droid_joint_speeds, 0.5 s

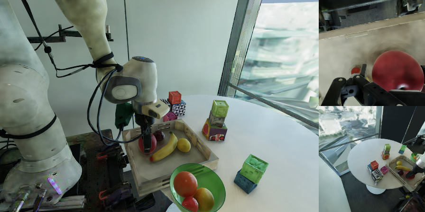R joints 6 -5 -3 -171 -1 166 16, 320 19 39, 1 0 -100, 19 98 0, 87. Camera 183 -449 488, 33 81 -48, 93 -36 3

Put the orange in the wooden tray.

[-0.01, -0.25, 0.03, -0.02, -0.01, -0.24, 0.03, 0.00]
